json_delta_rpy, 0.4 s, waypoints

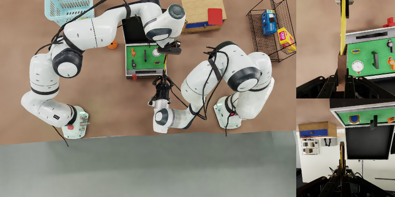R 196 -91 228, 99 -15 0, 15 99 2, 5. L 331 -120 251, 5 0 -100, 16 99 1, 17. Camera -156 16 1217, 20 0 -98, -6 -100 -1

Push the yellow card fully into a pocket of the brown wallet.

{"right": {"position": {"x": -12.3, "y": 9.8, "z": -0.1}, "rotation": {"roll": 1.6, "pitch": 2.3, "yaw": -3.2}, "grip": 0.00}, "left": {"position": {"x": 12.8, "y": -0.9, "z": 0.7}, "rotation": {"roll": -0.8, "pitch": -1.5, "yaw": 0.8}, "grip": 0.00}}
